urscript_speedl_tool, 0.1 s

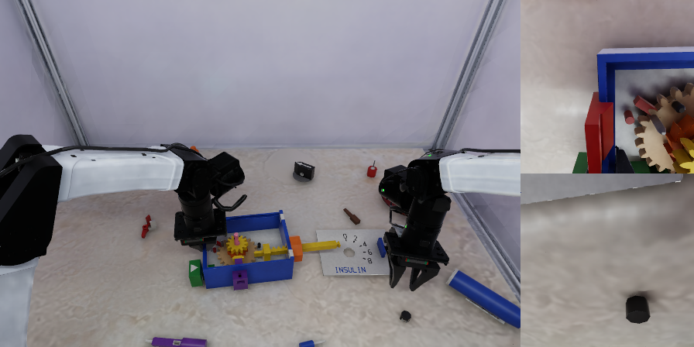R 276 592 373, -11 95 -28, 99 7 -15, 34. L -123 598 470, -2 99 13, 99 0 13, 8. Camera 665, 0 64 77, 100 0 0

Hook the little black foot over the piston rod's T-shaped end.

speedl(in_tool([-0.001, 0.022, 0.014, -0.02, -0.04, 0.25]), a=5) # right
rq_move(163) # right
speedl(in_tool([0.000, 0.000, 0.000, 0.00, 0.00, 0.00]), a=5) # left
rq_move(243) # left
